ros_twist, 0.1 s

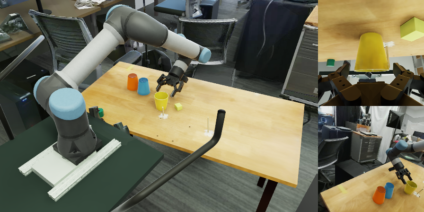R 555 -31 83, -86 -1 -51, 1 -100 0, 85. Camera -427 -711 909, 64 47 -61, 59 -81 0

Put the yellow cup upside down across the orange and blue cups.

twist: {linear: {x: -0.034, y: 0.002, z: -0.045}, angular: {x: 0.00, y: 0.00, z: 0.00}}
gripper: {position: 0.085}
